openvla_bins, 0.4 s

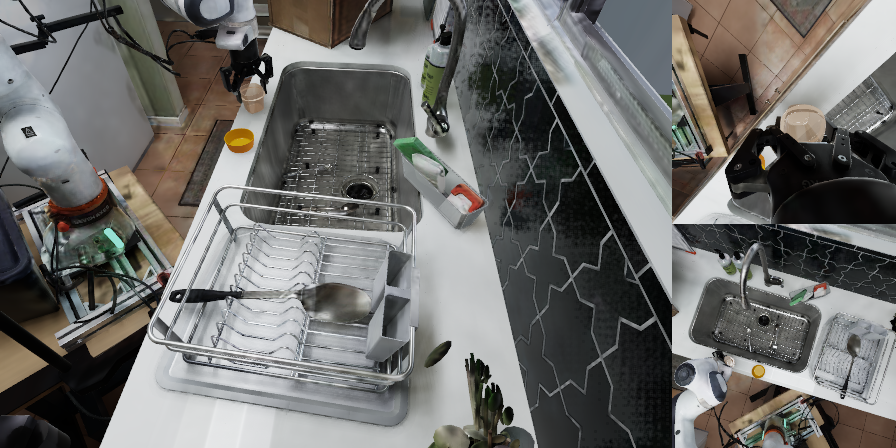R -237 -361 1097, 0 65 76, 81 -44 38, 73. Camera 895, 0 -65 -76

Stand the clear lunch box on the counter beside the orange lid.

128 127 127 128 129 128 254
